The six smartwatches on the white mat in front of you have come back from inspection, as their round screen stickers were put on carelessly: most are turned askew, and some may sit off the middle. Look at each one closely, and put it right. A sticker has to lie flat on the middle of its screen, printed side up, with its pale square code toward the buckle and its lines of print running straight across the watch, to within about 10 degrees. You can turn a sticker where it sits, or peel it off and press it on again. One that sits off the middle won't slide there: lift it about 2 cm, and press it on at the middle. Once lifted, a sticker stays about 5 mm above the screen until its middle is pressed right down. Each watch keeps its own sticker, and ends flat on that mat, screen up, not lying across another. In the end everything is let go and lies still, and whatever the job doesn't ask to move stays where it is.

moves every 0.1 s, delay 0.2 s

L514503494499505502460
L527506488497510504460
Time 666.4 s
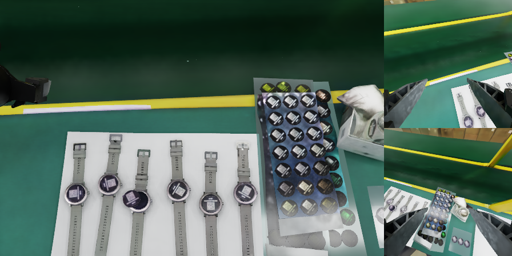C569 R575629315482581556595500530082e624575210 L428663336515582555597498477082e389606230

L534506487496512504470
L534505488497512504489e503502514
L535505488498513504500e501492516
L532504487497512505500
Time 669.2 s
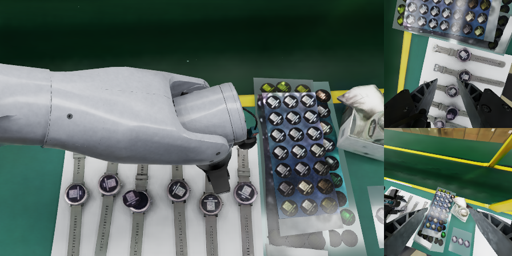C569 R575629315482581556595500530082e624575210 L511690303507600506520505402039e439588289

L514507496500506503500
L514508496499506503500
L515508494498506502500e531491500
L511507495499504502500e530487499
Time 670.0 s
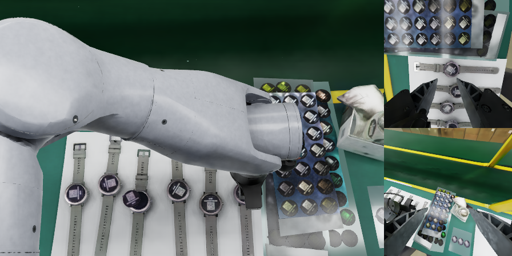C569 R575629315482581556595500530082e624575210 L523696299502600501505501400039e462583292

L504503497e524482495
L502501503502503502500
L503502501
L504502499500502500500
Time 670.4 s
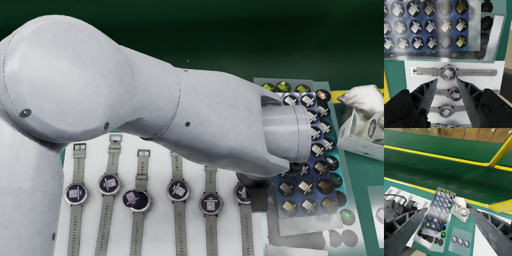C569 R575629315482581556595500530082e624575210 L525697298501600500503500400039e468580291

L501501499499520500500e514489495
L500501500500539500500e519484493
L497499504502544501500
L498500501501544501500
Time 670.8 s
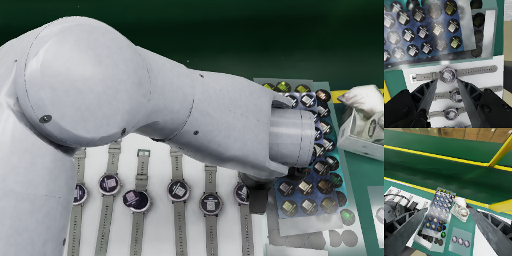C569 R575629315482581556595500530082e624575210 L527698297501600500472500404039e474577289

L497500501501525502500
L497500500500506502500e497503502
Le493505504
hold
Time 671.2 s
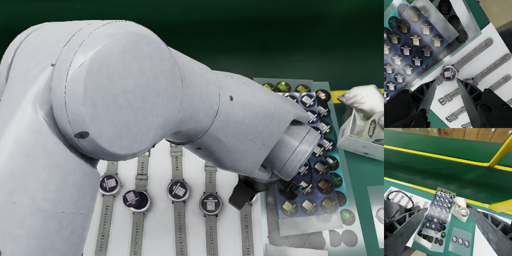C569 R575629315482581556595500530082e624575210 L526698298499600501438500422039e479573287

hold
hold
hold
hold
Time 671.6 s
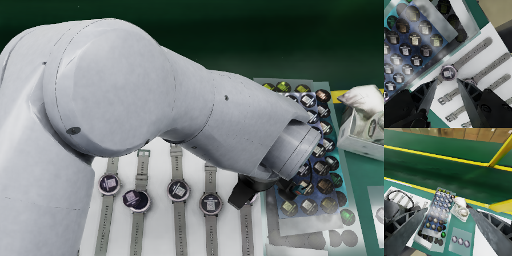C569 R575629315482581556595500530082e624575210 L526698297499600500438499421039e478574288

L501502500
L501504499
L500506499
L499505499e491511505
L500505499e489513506
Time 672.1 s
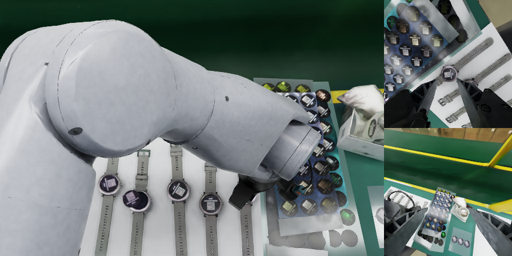C569 R575629315482581556595500530082e624575210 L526699297500600500438500421039e477575288

L501505497
L500505497
L500504499
L500505500
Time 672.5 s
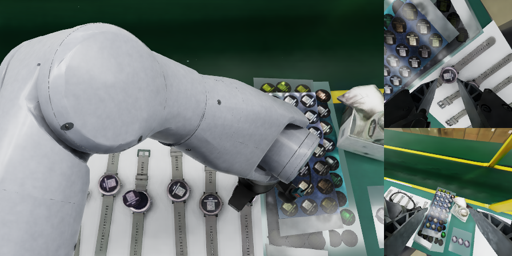C569 R575629315482581556595500530082e624575210 L527701297500600500438500422039e475579289

L500505499e493511503
L499506498e491513504
L500505497
L500504498
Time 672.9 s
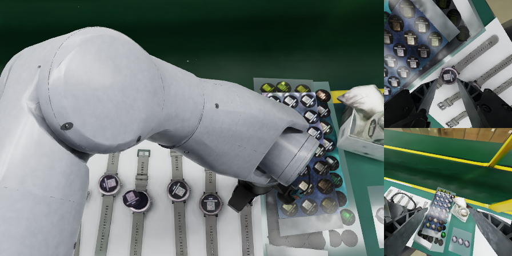C569 R575629315482581556595500530082e624575210 L526702297499600501438500422039e474581290

L500505499499499500500
L500506499
L500504499
L500503498e494508502
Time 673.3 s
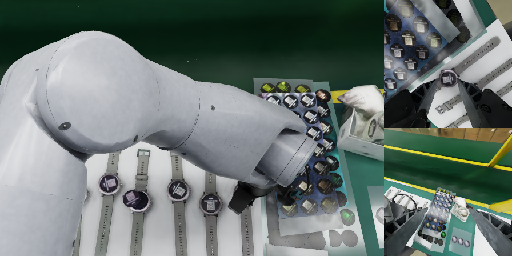C569 R575629315482581556595500530082e624575210 L527704297500600499439499421039e473584290

L499503499e493509502
L500503498
hold
L500501500
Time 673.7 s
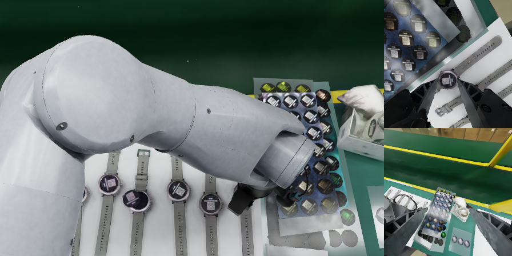C569 R575629315482581556595500530082e624575210 L527705296500600499438499421039e472586290

L500502500
L500502499
L499502499e495507501
L499502500e494508501
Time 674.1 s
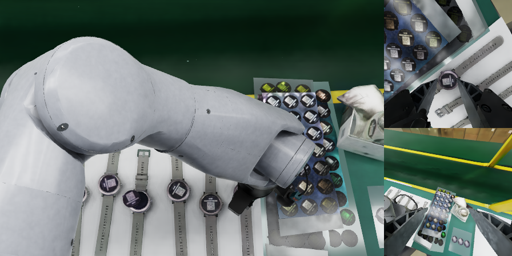C569 R575629315482581556595500530082e624575210 L527706296500600499439499421039e472588290

L500502499
L500502499
hold
L499502500
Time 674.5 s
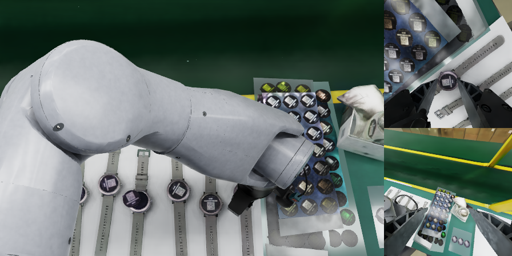C569 R575629315482581556595500530082e624575210 L527707296500600499439499421039e471589291

L499502501
L499502500
L500500500
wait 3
L500500500500500500482
L500501500500500500482
L499501500500500500487
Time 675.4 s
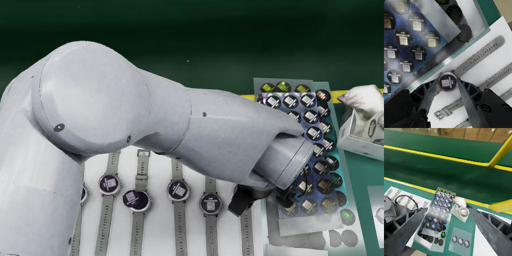C569 R575629315482581556595500530082e624575210 L527707296500600499439499421037e471590291

L499501500500500500490
L499501500500500500490
L499501500500500500490
L499498500501495500490
L499496500501490500490
L500497499500471500490
